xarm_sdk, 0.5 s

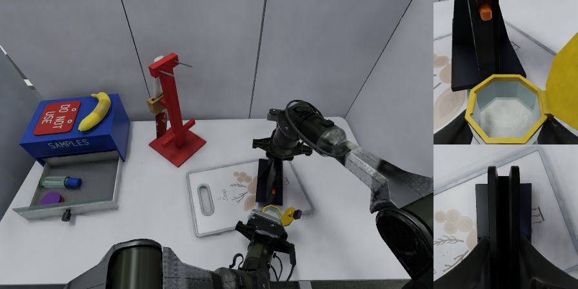R 387 -168 150, 27 -3 -96, -17 -99 -1, 20. L 242 -145 56, 81 -37 -47, -41 -91 0, 51. Camera -11 -10 699, 63 2 -78, 1 -100 -2
right.set_servo_cartesian([387.3, -168.4, 150.4, -179.2, -15.7, -10.0])
right.set_gripper_position(168)
left.set_servo_cartesian([241.7, -145.3, 56.4, 180.0, -62.2, -24.4])
left.set_gripper_position(437)

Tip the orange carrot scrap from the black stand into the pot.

right.set_servo_cartesian([387.0, -175.1, 156.6, -180.1, -16.4, -10.7])
right.set_gripper_position(0)
left.set_servo_cartesian([241.7, -145.4, 57.1, 179.8, -62.2, -24.2])
left.set_gripper_position(92)
